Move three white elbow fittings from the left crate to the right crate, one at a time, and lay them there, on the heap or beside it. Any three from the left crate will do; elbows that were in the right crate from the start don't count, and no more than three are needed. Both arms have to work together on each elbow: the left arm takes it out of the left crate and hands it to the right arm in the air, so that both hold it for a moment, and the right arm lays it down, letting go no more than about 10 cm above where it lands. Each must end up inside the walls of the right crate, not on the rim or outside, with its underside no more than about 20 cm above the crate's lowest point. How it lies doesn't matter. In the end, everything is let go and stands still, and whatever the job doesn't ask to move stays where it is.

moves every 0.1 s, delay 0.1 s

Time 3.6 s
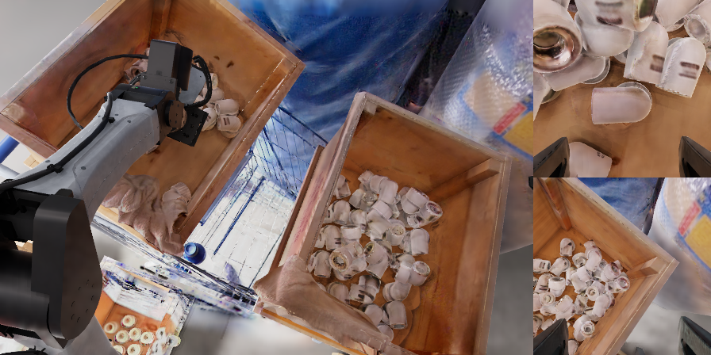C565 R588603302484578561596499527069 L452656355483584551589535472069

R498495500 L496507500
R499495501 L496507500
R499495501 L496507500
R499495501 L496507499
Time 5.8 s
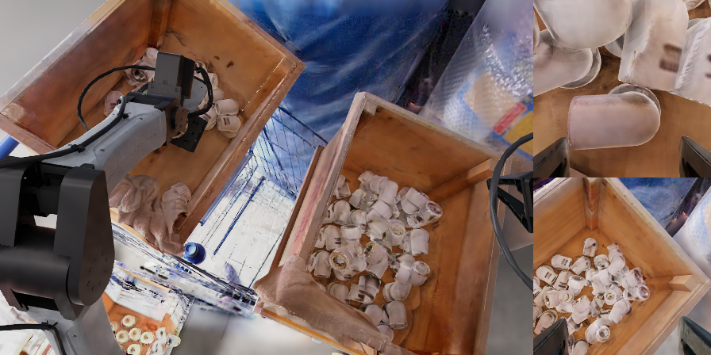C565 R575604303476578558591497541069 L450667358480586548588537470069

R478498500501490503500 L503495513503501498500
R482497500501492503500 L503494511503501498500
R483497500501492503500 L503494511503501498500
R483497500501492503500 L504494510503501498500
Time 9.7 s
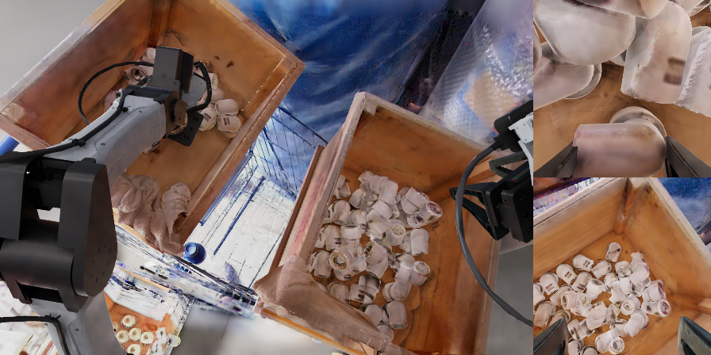C565 R565609303466576555584499554069 L450665359481587545588535468050

R489487502509496509500 L515442486503502495490
R488489501510496509500 L516440484502503494490
R487490501510496509500 L518438483501503493490
R487490502511496509500 L520439481501504492490
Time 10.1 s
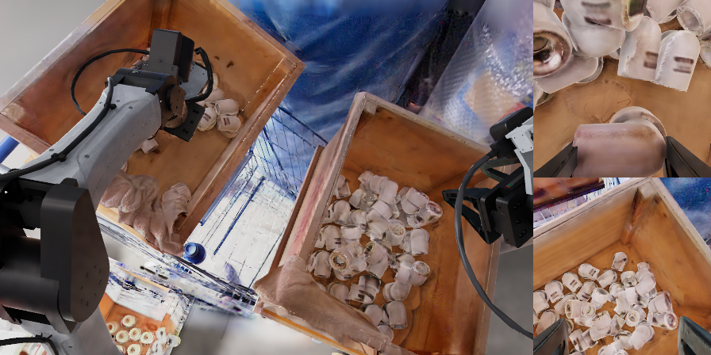C565 R562610303460572557582500557069 L453653355485588545588533465050

R487489503511496509500 L521443479500504492490
R487488503512496510500 L523446476499505491490
R487487503512496510500 L525447475499505490490
R488486503511496510500 L526448475499505490490
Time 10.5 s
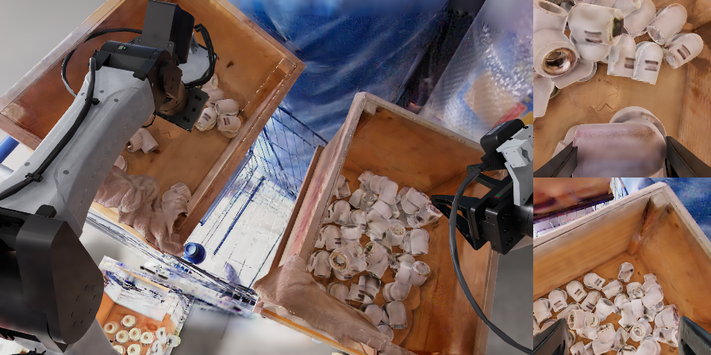C565 R560613302455567559580500560069 L458641352491589544588528462050

R487485503511496511500 L529450473498506489490
R487485502512496511500 L531451472498507488490
R487486501511496511500 L532454471498507488490
R487485501511496511500 L534457469498507488490
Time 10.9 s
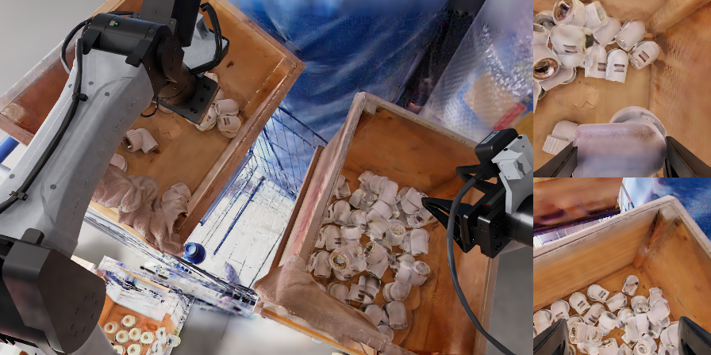C565 R557615303449559562577500564069 L467629347502591541587518454050

R487484502512496511500 L537459469497507488490
R487484501512496511500 L537461469497506488490
R487484500512496511500 L539465470497506487490
R487483500512496511500 L540474469495506488490
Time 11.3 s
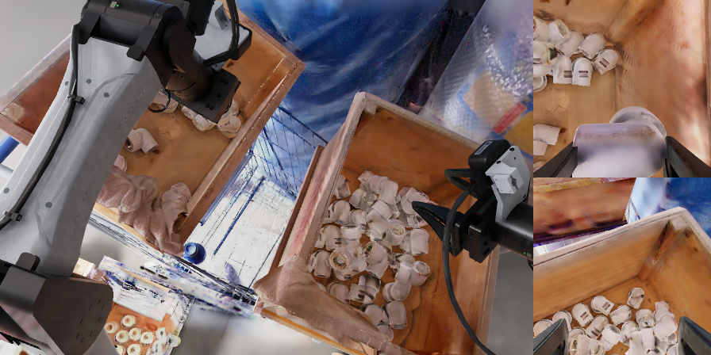C565 R554617302443551564575500566069 L478619340514592537585508447050

R488482500511496511500 L539479470494507488490
R488482501511496512500 L542483471494507488490
R488482500511496512500 L543488473493507489490
R488483499511496512500 L543493475493506489490
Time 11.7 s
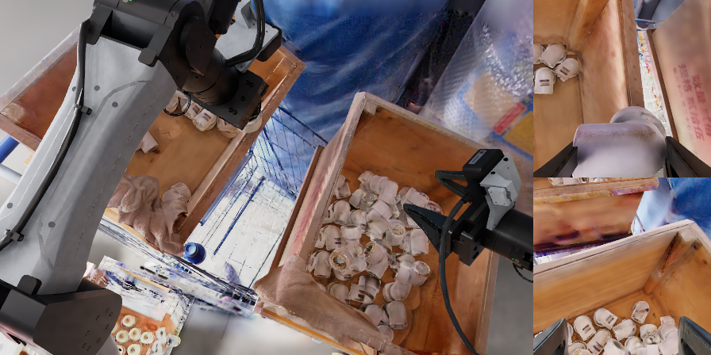C565 R552618303439543566573499569069 L490613333526591532581498441050

R487483498511495511500 L545496475492506490490
R487483498511495511500 L545497475492506489490
R487485498511495511500 L544496476493506489490
R487487498511494511500 L544496476493507489490
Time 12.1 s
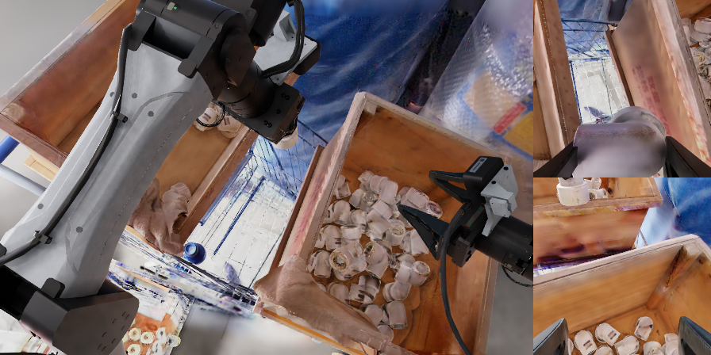C565 R550618302434534567571498570069 L503614326534591523576488436050

R486490498510494510500 L545496477493507489490
R486491498510494509500 L545495478493507489490
R486491499509494509500 L544495478493506489490
R487491499509495509500 L540494480494505489490
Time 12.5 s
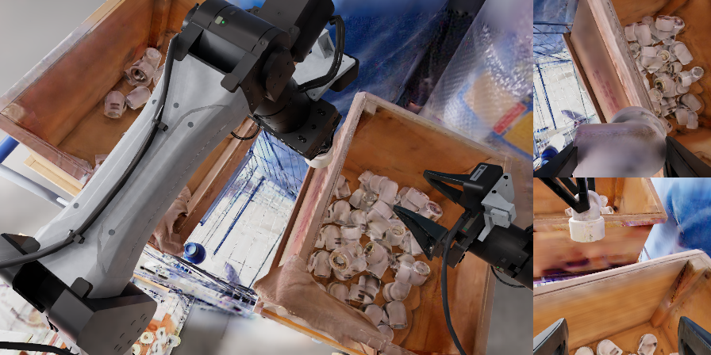C565 R548619302430524568569497572069 L516615319542590513569478431050

R489490499508495508500 L536493483495504490490
R491490499507496507500 L528492488497503491490
R492490499506496506500 L525491491498503492490
R493491499505496505500 L521491491498503492490
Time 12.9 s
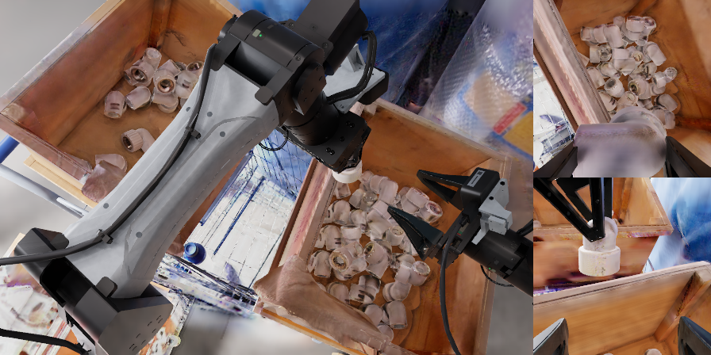C565 R546618302428517567567496574069 L524616315547588507565471430050

R493494499505496504500 L521491491498503493490
R494496499504497504500 L519492491498503493490
R494497499503497503500 L518492492499502494490
R495497499503497503500 L514492493499502494490
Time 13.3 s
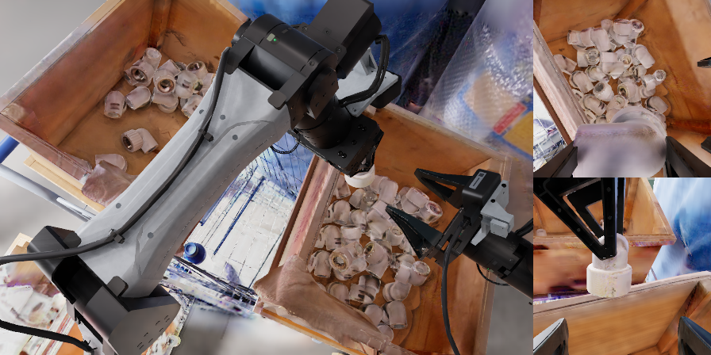C565 R545617302426513566566496575069 L528616313550587504563467429050

R495496499503497503500 L514493494499502494490
R495497499503497503500 L514493494499502494490
R495498500503498502500 L515494493499502495490
R496498500502498502500 L514494494499502495490
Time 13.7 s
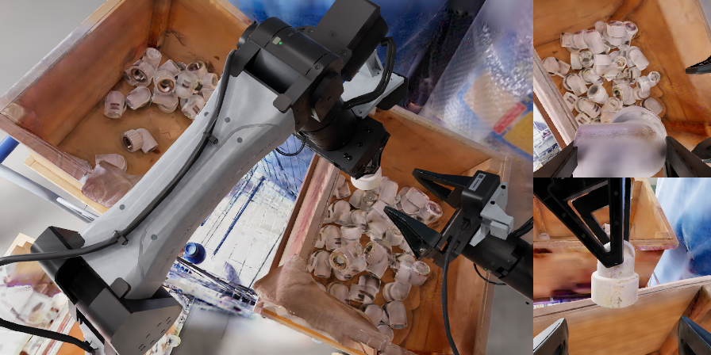C565 R544617302425510565565496576069 L530616312551586503562466429050

R498498500 L511494495499502495490
R499498500 L509492497500501495490
L508491497500501495490
L507491497500501496490
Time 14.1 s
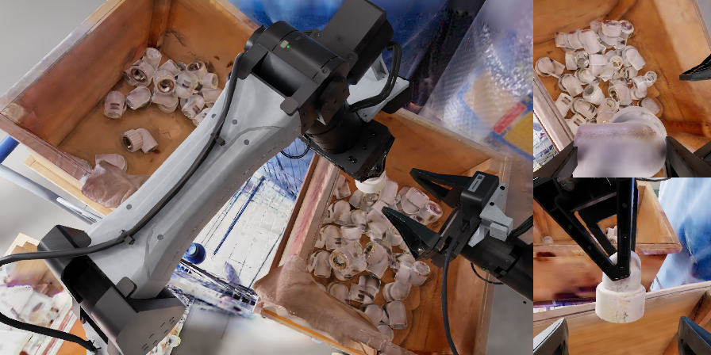C565 R543616302424508564564496577069 L532616311552586502561465429050

L507492497500501496490
L506492497500501496490
L504495497
L502497498
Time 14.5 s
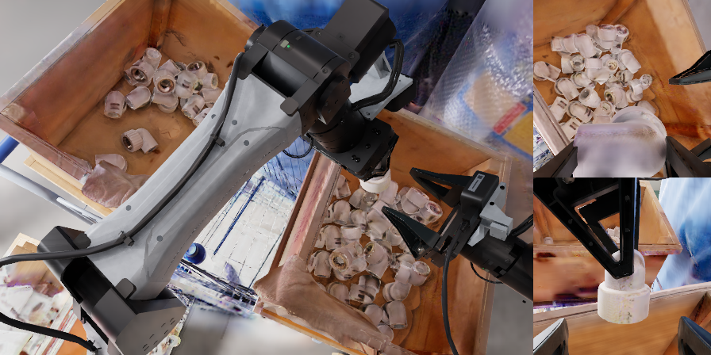C565 R543617302423508564564496577069 L533615311554584502560463429050

L500497499
L499498499
hold
hold
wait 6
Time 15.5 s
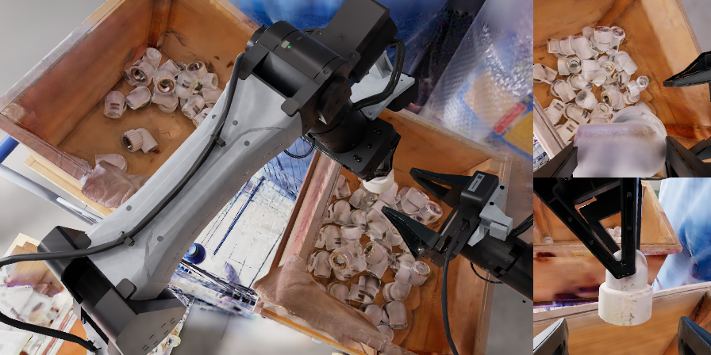C565 R543617302423508564564496577069 L534615311555584501559462429050

L499498500
L499497500
L499497500
R496502505499500501500 L499497500
R491504509498501502500 L500498500
R492503509498500502500
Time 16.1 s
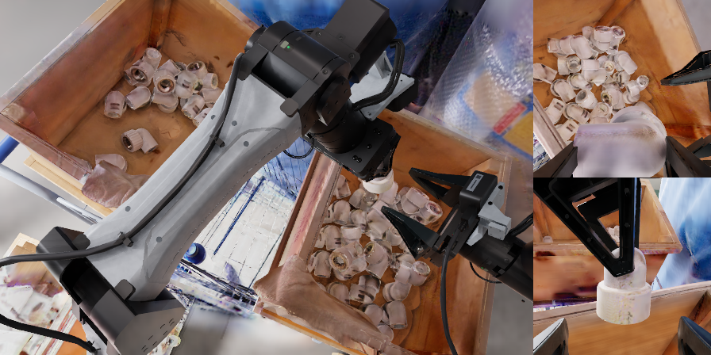C565 R543618303424509564564495577069 L534615311555584501559462428050

R489494509499500504500
R488483509500500506500
R486481509500500507500
R488484508500500506500
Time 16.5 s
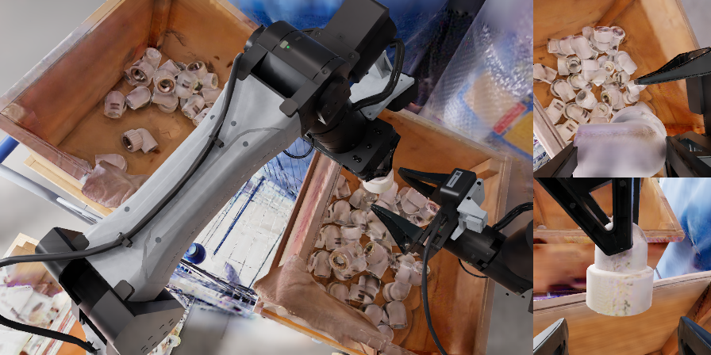C565 R541622305424512564564495576069 L534614311555584501559462428050

R490486507500500506500
R490486507500500505500
R489485507500500505500
R489484507500499505500
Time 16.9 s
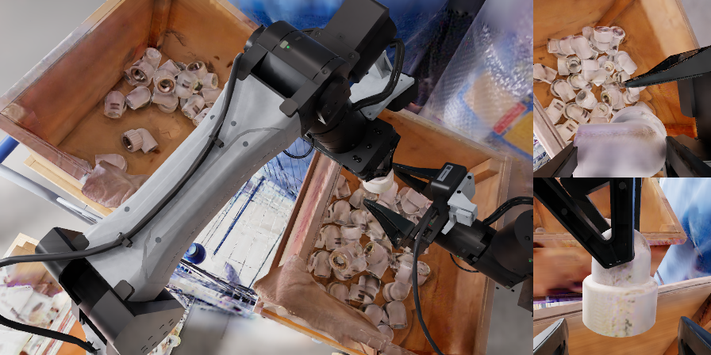C565 R539622307424512564564496576069 L534614311555584501559462428050

R492485505500499505500
R495487503500500505500
R496488502500500505500
R495488501500500504500
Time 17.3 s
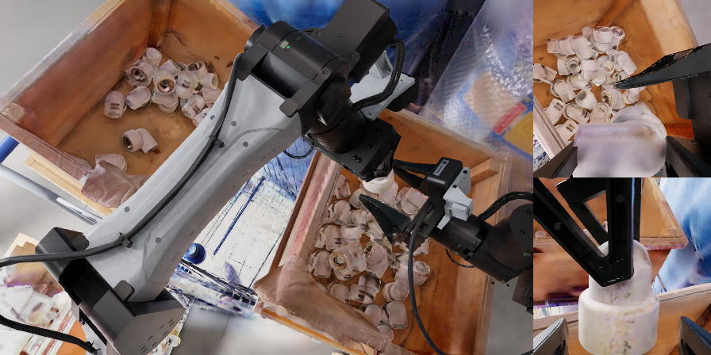C565 R537622308424511564564496576069 L534614310555583501559462428050

R496488501500500504500
R496488501500500504500
R496489501500500504500
R497492500
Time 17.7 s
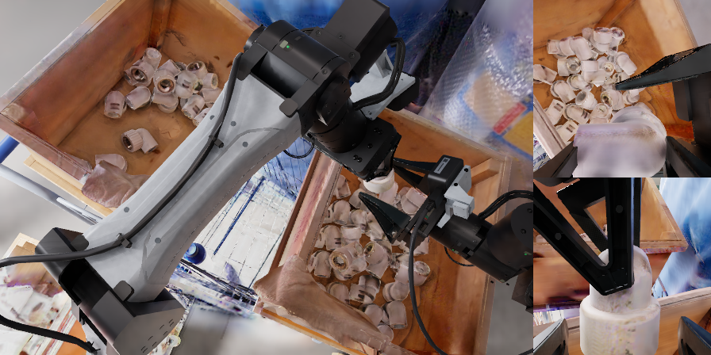C565 R537620309424509564564497576069 L534614311555583501559462428050

R498496500
hold
hold
hold
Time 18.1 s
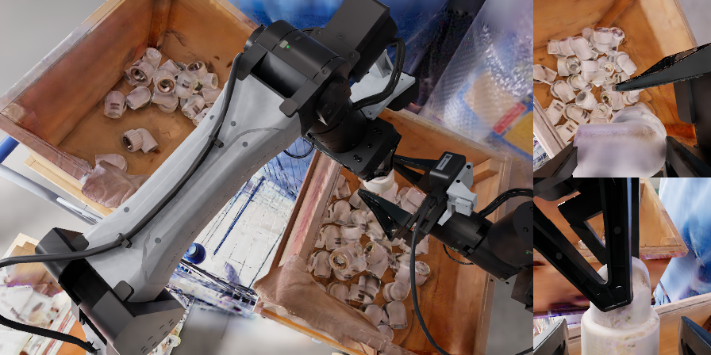C565 R536619309424508564565499576069 L534614311555583501559462428050

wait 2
R500500500500500500492
R500500500500500500492
R500500500500500500484
R500500500500500500484
R500500500500500500484
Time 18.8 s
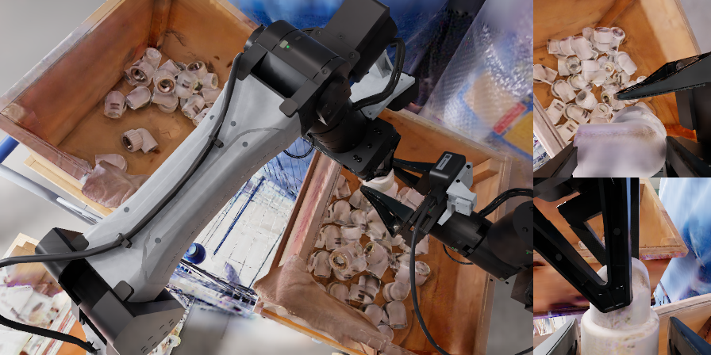C565 R536619309424508564565499576052 L534614311555583502559463428050

R500500500500500500484
R500500500500500500484
R500500500500500500484
R500500500500500499492
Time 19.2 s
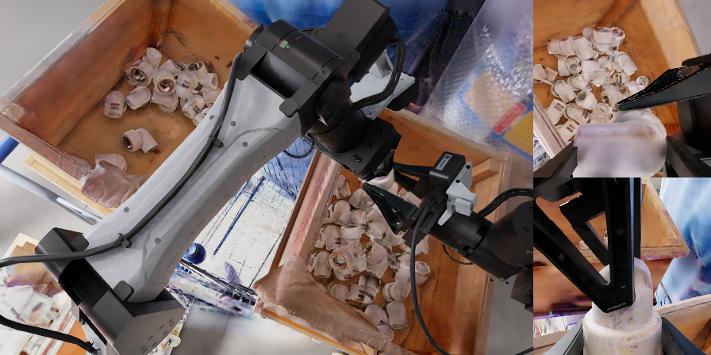C565 R536619309424508564564499577042 L534614311555583502559463428050

R500500500500500500492
R500500500500500500492
hold
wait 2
L500501500500500500518
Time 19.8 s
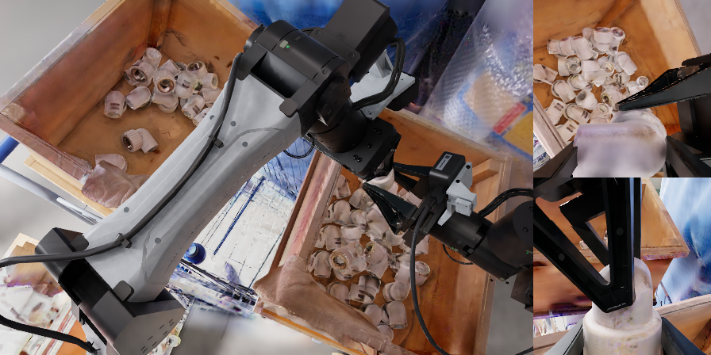C565 R536619309424508564564499577042 L534614311555583502559463428050

L500501500500500500518
L500501500500500500513
hold
hold
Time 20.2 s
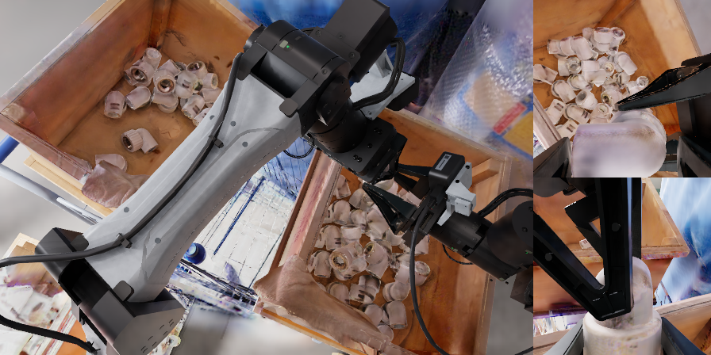C565 R536619309424508564564499577042 L534614311555583502559463428066

hold
L496496500502499502500
L492491500504499503500
L478487502507498507500
L466484504509498509500
R502500499499500499490 L455488507509498512500
R503501498497501499490 L448489509509498512500
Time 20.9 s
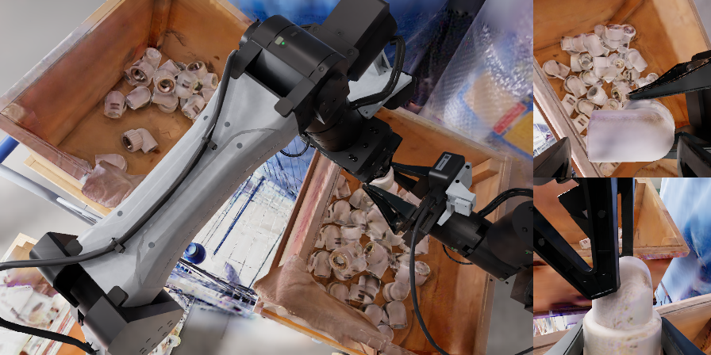C565 R536619309424508564564499577042 L531613311551586505561468428066

R504501497496501499490 L447492512508498512500
R506503496494502498490 L447498511506499513500
R509503497492503498490 L448505509504500514500
R510502496492503499490 L450509508503501514500
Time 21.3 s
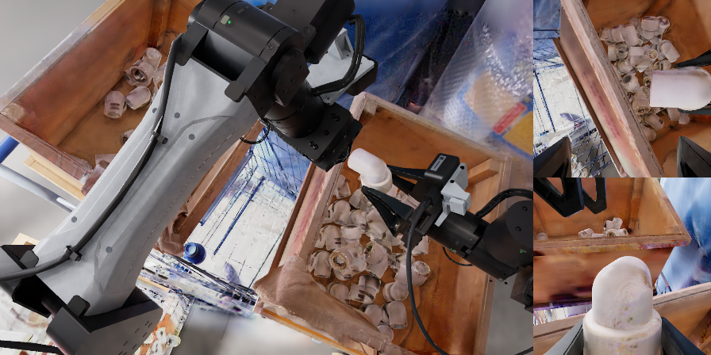C565 R537622309424514564565501576042 L515610316541590515567481428066

R510505495491504499490 L449509508503501514500
R510510495489504499490 L449507508503502514500
R510515496488504497490 L450506507503502513500
R511519497488504497490 L450507507503502513500
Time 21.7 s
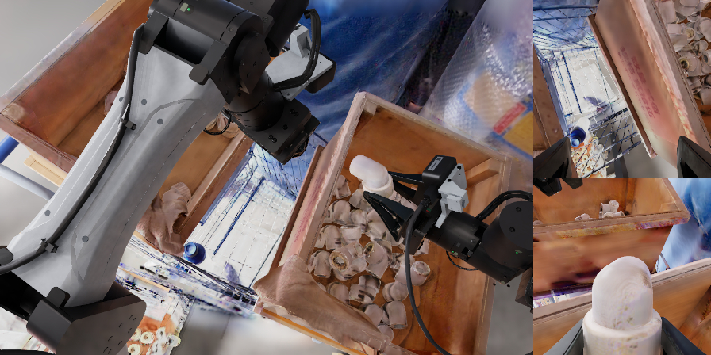C565 R538626308426522564567506574042 L501613320530594518570491429066

R511520497488505497490 L449509507503502514500
R510520498488505497490 L452508507503502513500
R510525498487505496490 L452509509503502514500
R509528499487505496490 L452510510503501514500
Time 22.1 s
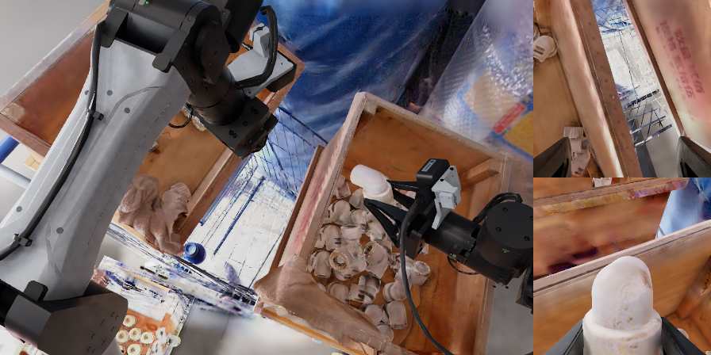C565 R540632307429532563569513571042 L487616324519596520570501429066

R508530500487505495490 L454511510503501514500
R506534500487505495490 L454512511503501514500
R505537500486504494490 L455513512504502514500
R504535500487504494490 L457513513504502513500
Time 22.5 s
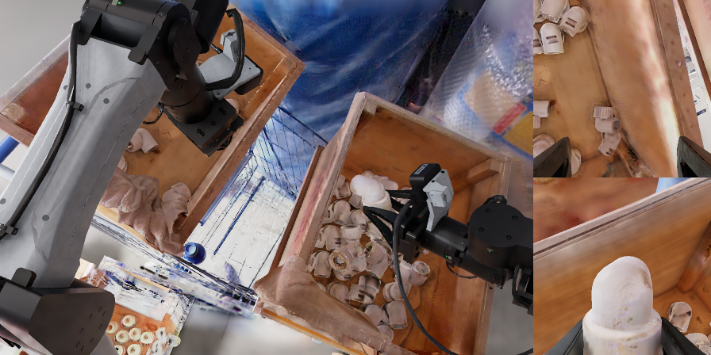C565 R541640307433542561572518567042 L474621328507598521570510430066

R504533500487504495490 L457515513504501514500
R504532501487504495490 L458516514504501514500
R504532501487504495490 L459516513504501514500
R504534501487504495490 L459518513503501514500
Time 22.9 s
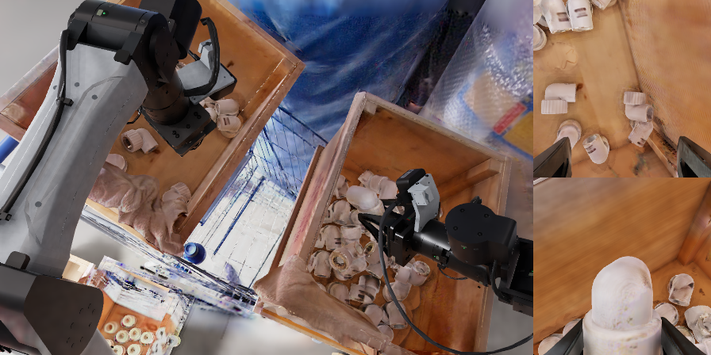C565 R541650307437552558576522562042 L462628331495597522569520430066

R503534500486504495490 L459519514504501515500
R504534500486504495490 L461519513503501514500
R503533501486504495490 L462521513503501515500
R502533501486504495490 L462522514503501515500
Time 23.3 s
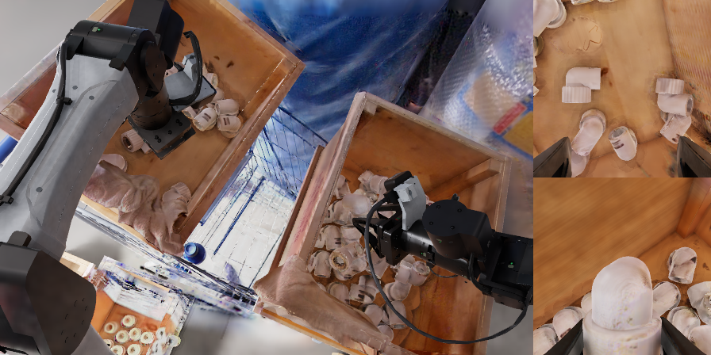C565 R541659307442561553579526556042 L451636335483596523566529430066

R502533501486504495490 L464525513503500515500
R500532502486503495490 L466526514502500514500
R500530503487503495490 L469526514502500514500
R499527503489503495490 L473525513501500512500
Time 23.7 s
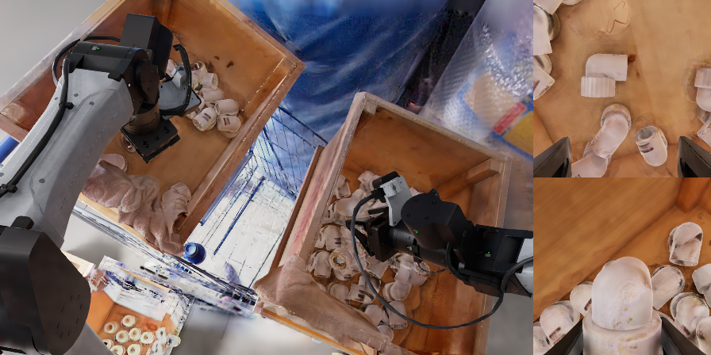C565 R540667309446569548582530550042 L442642338471592526562539431066

R501521501491502496490 L479523509500500510500
R501519500492502496490 L482522507499500509500
R502517501493501496490 L484520506499500508500
R501517502494501496490 L485520505498500507500
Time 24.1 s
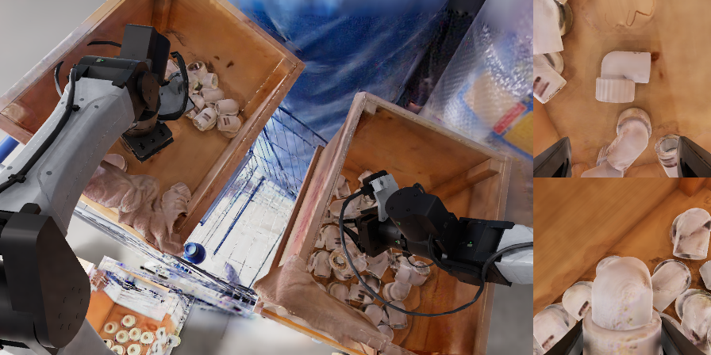C565 R538671310448573544583531546042 L438647341465589529559544432066

R502517501495501496490 L486520503497499507500
R503516500495501496490 L486519501497499506500
R504514499496501496490 L488516499497499505500
R504513500496501497490 L488516499497499505500
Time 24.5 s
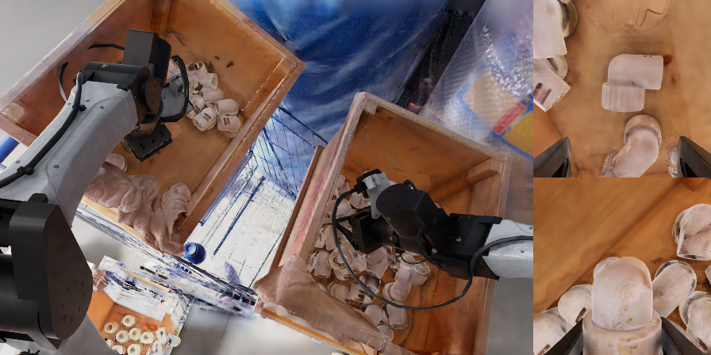C565 R536674311449575542584532544042 L435650343461587530557548433066

R504513501496501497490 L488516499497499505500
R503513501496501497490 L489518499496500506500
R504512500497501497490 L490517497496500505500
R505510499497500497490 L491514497496499504500
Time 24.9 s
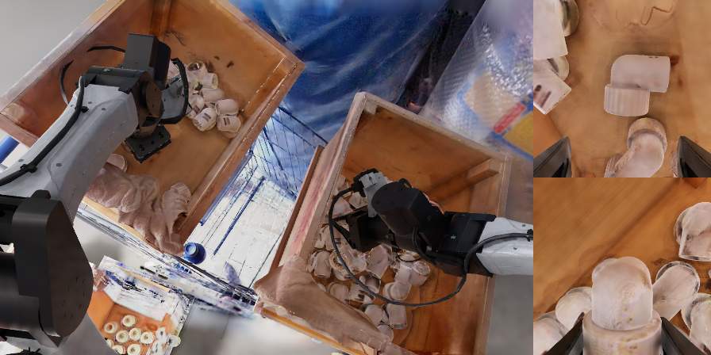C565 R535675312449576541584532543042 L434652344460586531556550433066

R506509498497500497490 L492512496496499503500
R506509498497500497490 L492510496496499503500
R507509498497500497490 L492511496496499503500
R507509499498500497490 L492511496496499503500
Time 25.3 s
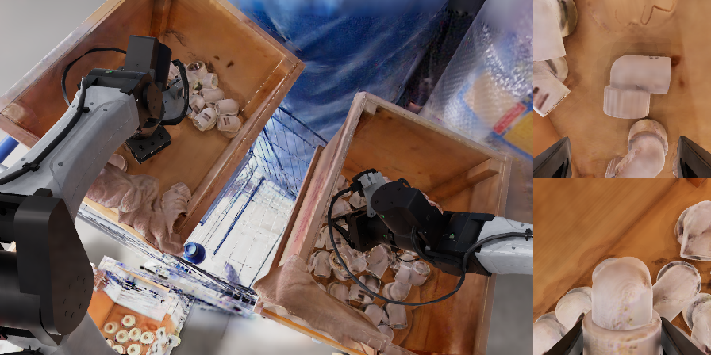C565 R535676312450576541584533543042 L434652344459586531555550433066

R506508499498500497490 L493510496496499503500
R504506499 L496506496497500502500
R502504498 L498502498
L499500498
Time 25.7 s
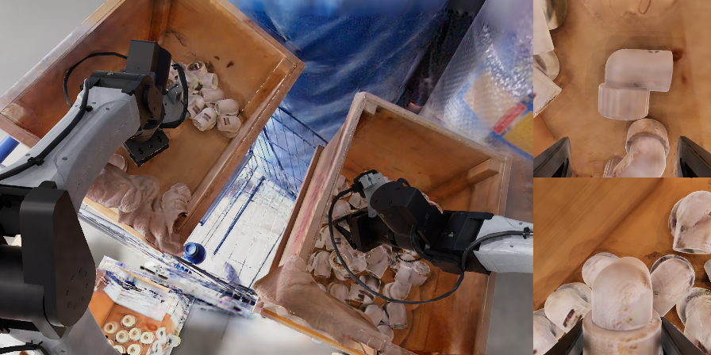C565 R537678312452578540585531542042 L432655344457586528554549432066

hold
hold
hold
hold
R499499500501500500527 L499504502499501498493
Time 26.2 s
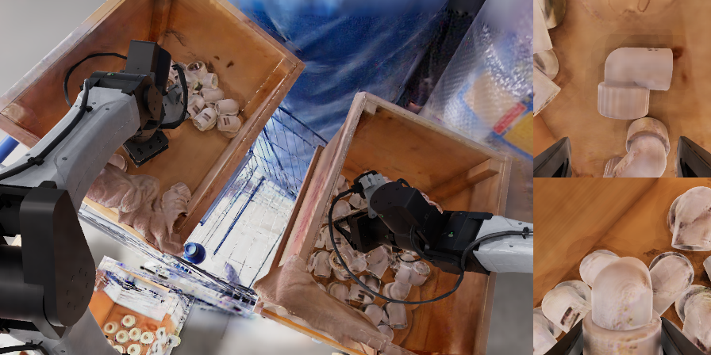C565 R537678311452578539585531542042 L432655343456586528554549432066

R499499500501500500527 L497508504498502495493
R500499500500500500518 L495514508497503494500
L497518511498504493500
L500516513499504494500
